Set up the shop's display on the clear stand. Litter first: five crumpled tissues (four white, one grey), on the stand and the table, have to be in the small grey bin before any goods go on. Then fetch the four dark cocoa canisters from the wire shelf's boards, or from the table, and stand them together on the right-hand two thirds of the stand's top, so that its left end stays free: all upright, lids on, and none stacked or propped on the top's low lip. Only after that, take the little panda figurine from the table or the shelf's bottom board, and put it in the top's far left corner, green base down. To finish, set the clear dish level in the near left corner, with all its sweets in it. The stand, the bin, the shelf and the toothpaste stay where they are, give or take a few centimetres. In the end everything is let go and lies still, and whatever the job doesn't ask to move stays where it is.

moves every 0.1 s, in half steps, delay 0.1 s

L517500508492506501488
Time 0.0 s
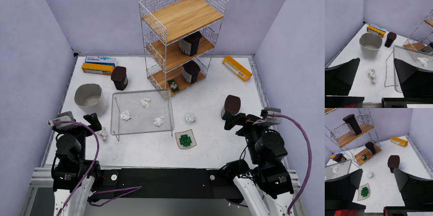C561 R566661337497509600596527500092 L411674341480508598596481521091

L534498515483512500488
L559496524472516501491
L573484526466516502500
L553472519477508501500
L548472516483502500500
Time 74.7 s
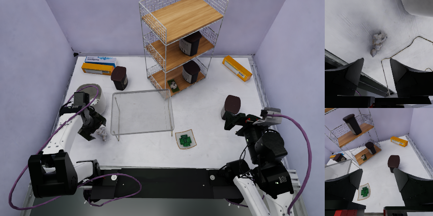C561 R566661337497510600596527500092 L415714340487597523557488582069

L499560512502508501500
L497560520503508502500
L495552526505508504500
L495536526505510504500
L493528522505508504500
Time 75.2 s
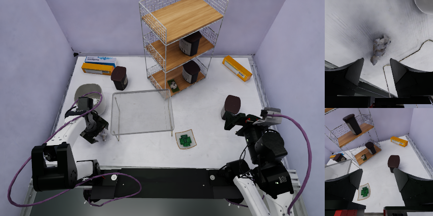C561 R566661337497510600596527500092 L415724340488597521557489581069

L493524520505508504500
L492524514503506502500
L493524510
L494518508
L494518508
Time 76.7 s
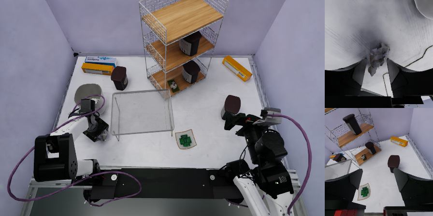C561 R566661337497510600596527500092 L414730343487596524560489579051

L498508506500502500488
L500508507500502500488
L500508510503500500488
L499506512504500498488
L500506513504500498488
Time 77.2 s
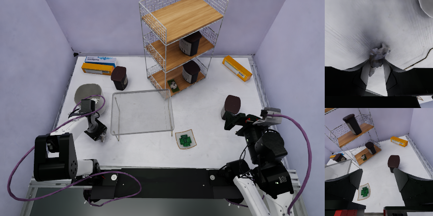C561 R566661337497510600596527500092 L413731342485596522561491579030

L502506514505500496488
L505506514504500495488
L503506510502498497489
L503504510502500497490
L503504510502500497494
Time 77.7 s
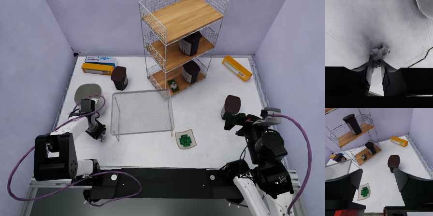C561 R566661337497510600596527500092 L413731342485596523562490578019

L503504510502500497494
L503504510502500497494
L503504510502500497504
L503504510
L503504510
L503504510
L503504510
L503504510
L503504510
L504504508
L503504510
L503504510
L503504510
L503504510
L504482508
L503458510
L492422511507504500500
L476388512511508506500
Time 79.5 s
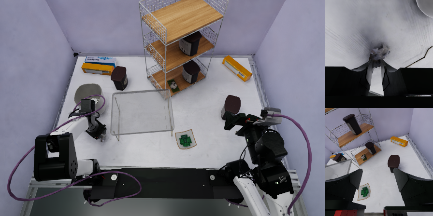C561 R566661337497510600596527500092 L414731342487596524562489578018

L465358527518516513500
L463352527516526519500
L470356530513536522500
L471358533513542527500
L470368540514542528500
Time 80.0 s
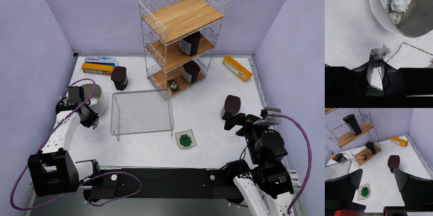C561 R566661337497510600596527500092 L409706352484590540570482569018

L469376552516542529500
L471406563513540527500
L470434570510536527500
L474456568508532523500
L473464577513530522500
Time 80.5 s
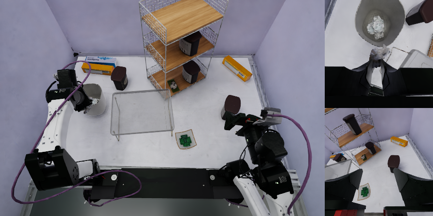C561 R566661337497510600596527500092 L405689363483584552584485552018

L471462590518530523500
L467462605522530524500
L474462583519522519500
L472466584520522520500
L472470589520522520500
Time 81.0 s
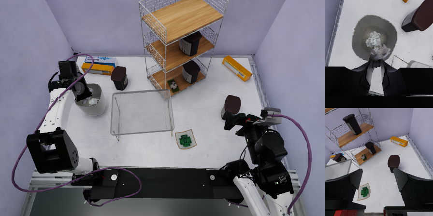C561 R566661337497510600596527500092 L402690377483581557593493537018

L474470583520520517500
L474486575514518515500
L476494562510514513500
L479516549501510508500
L481538539494508505500
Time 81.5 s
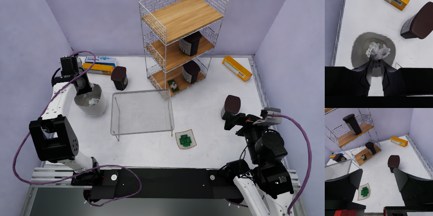C561 R566661337497510600596527500092 L399694388485578560596497528018

L483528527493504502500
L485526521493504502500
L484520518493502502500
L486504519
L487492518
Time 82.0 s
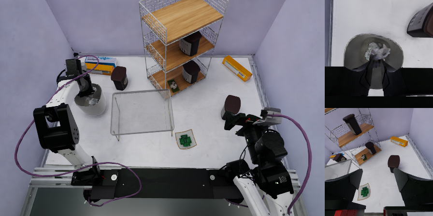C561 R566661337497510600596527500092 L398706389487584552596498527018

L488476516506502505500
L489468519509502504500
L489468519509502504500
L490468517508502506500
L489470514506502505500
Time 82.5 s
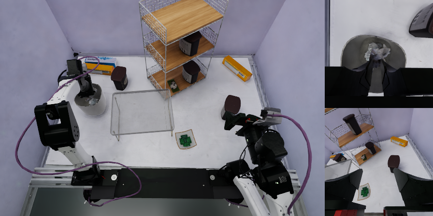C561 R566661337497510600596527500092 L398707390487585551596499527018

L492494507500502503500
L494518498494500501500
L496536492488500499500
L499546492487500498500
L500548490487500498500
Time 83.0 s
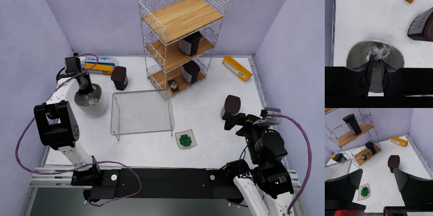C561 R566661337497510600596527500092 L397706392486584552597500526018

L500538490488500499500
L502532491490500497500
L502534491490498497500
L502536491490498497500
L502534491490498497500
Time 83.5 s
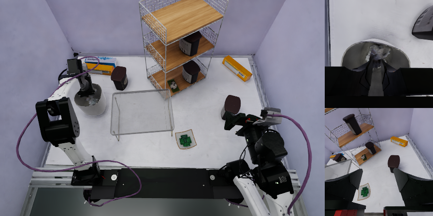C561 R566661337497510600596527500092 L397711392487587548597500526018

L502526491491498498500
L502520491494498498500
L500516493
L502514494496498499529
L502514494496498499529
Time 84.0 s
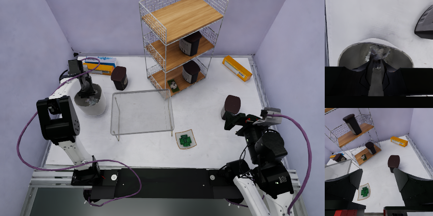C561 R566661337497510600596527500092 L396713391487588547597500526020

L502514494496498499523
L502514494
L502512494
L502510494
L504506495
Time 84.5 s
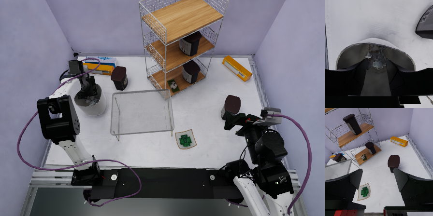C561 R566661337497510600596527500092 L396714391487588546597500526046

L504506495
L504506495
L504506495
L504506495
L504504495
L502504497
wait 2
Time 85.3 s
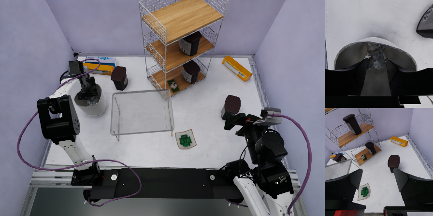C561 R566661337497510600596527500092 L397715390488588545596500526046

hold
L499484502504500501500
L499470504507502500500
L500440507516502502500
L503412510524502505500
L503384510532502507500
L502370507536502509500
L518388513532508507540
L532412521528516506540
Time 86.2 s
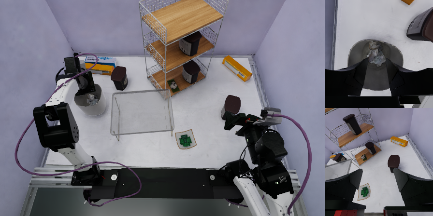C561 R566661337497510600596527500092 L397701392486582556597499526051

L554436535525526506534
L570444547524534508507
L564446545524532508500
L566446549527536507500
L567446554530538507500
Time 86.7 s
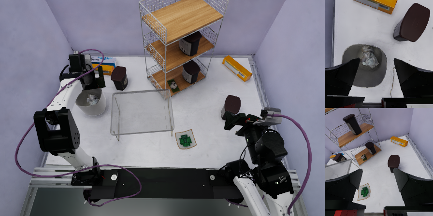C561 R566661337497510600596527500092 L407695396492576565599499514090

L561448552528534506500
L566464552528536506500
L563476546525534503500
L549484541522528504500
L542504531516524502500
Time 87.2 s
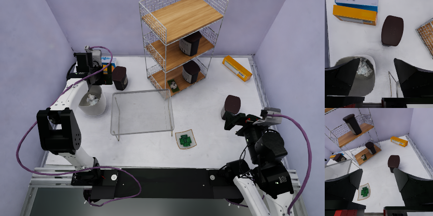C561 R566661337497510600596527500092 L417692403503568574600499496090

L533514522512520501500
L530518517510518503500
L526512515510518503500
L524506515510516503500
L521500515510514503500
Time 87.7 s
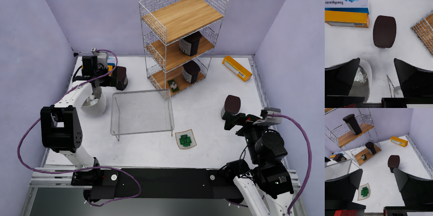C561 R566661337497510600596527500092 L422697405510566575599499488090

L518500516510512503500
L519504514509512502500
L519506511509514502500
L514502511506512502500
L513496510508510503500
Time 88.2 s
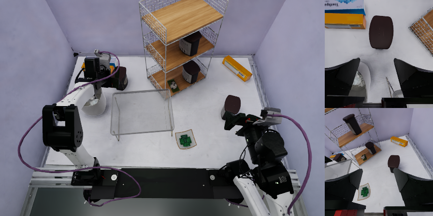C561 R566661337497510600596527500092 L425699405512564576599499485090

L510490510508508503500
L510488510508508503500
L507488508506508502500
L507488508506508502500
L505490506506506502500
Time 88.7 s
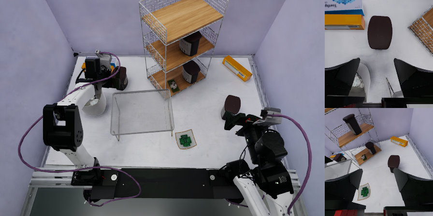C561 R566661337497510600596527500092 L425699406514564576599499483090

L504490505504504501500
L502494504
L502496501
hold
hold
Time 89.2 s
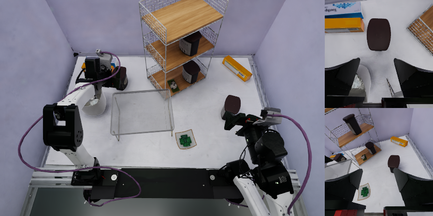C561 R566661337497510600596527500092 L426699407515562577598500481090

hold
L504510515
L510522530
L516540552500502500500
L517546568
L513528567
L507512565508498499500
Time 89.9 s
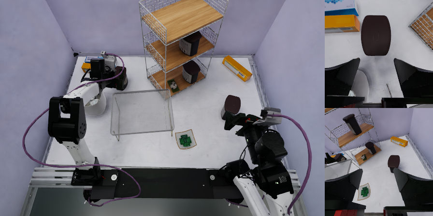C561 R566661337497510600596527500092 L428706410517565574598499479090

L506502559510496500500
L504498558510496500500
L504500548507496500500
L501502538506496499500
L499498534506494499500
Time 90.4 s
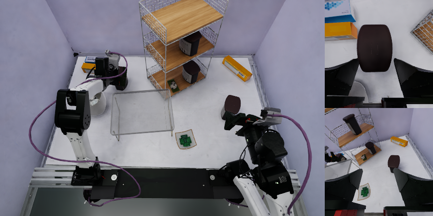C561 R566661337497510600596527500092 L431712419518564575597499477090

L499496534506494499500
L499496534506494499500
L499494532506494499500
L499496529506494499500
L497496528503494500500
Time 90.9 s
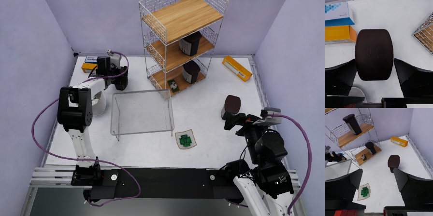C561 R566661337497510600596527500092 L431714422518563575597500477090

L497494525503494500500
L496490522503494500500
L495490516503494500500
L495490514503494500500
L495490514503494500500
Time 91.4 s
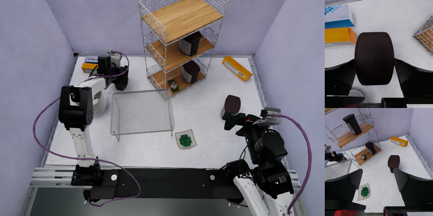C561 R566661337497510600596527500092 L432715424518563575597500477090

L495490514503494500500
L496492512503494500500
L497496508
hold
hold
hold
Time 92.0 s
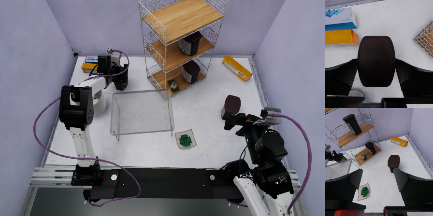C561 R566661337497510600596527500092 L431714426516562577598500479090

hold
hold
L500498500500502500460
L500498500500502500460
L500498500500502500460
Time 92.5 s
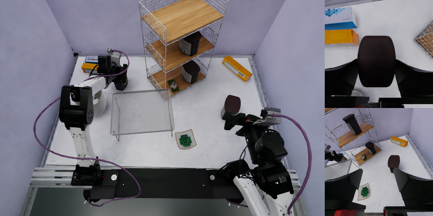C561 R566661337497510600596527500092 L431714426516562577598500479079

L500498500500500500460
L500498500500500500460
L500498500500500500460
L500490500
L500480500
L500470500
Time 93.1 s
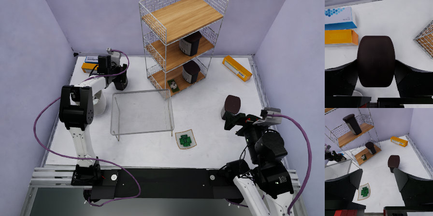C561 R566661337497510600596527500092 L431714426516562576598500479077

L500458500
L500448500
L500436503
L508418499508498499490
L516400492511498498490
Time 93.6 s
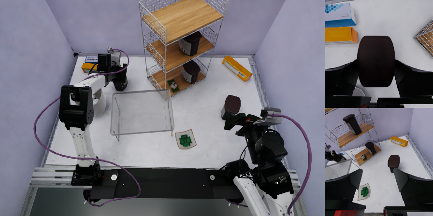C561 R566661337497510600596527500092 L431714424516566573598499480077

L529370481514494498490
L540340473517492498490
L533350482520492497490
L539340474522490497490
L537344460520486497490
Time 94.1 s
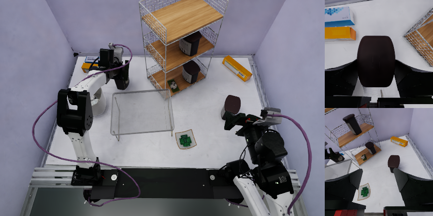C561 R566661337497510600596527500092 L437701420515567573598499481077

L545344439514482498490
L530368453514482498490
L537358447515482496490
L536366435515480496490
L542368414512476497490
